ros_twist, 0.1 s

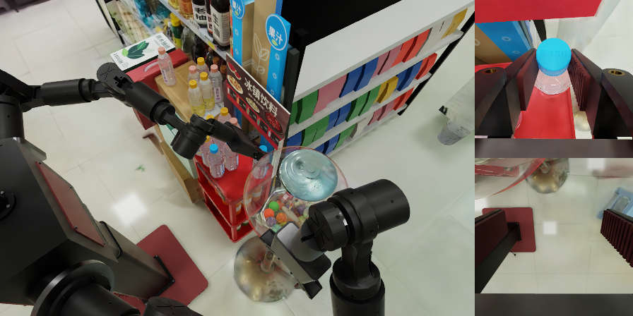R 329 -462 352, 1 2 -100, -2 -100 -2, 86. L 583 -128 200, 55 -10 -83, -18 -98 0, 29. Camera 182 -476 1038, 32 39 -86, 76 -65 -1

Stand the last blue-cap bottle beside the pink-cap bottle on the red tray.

right_twist: {linear: {x: 0.000, y: 0.000, z: 0.000}, angular: {x: 0.00, y: 0.00, z: 0.00}}
right_gripper: {position: 0.086}
left_twist: {linear: {x: 0.003, y: 0.057, z: 0.035}, angular: {x: 0.00, y: 0.00, z: 0.00}}
left_gripper: {position: 0.022}
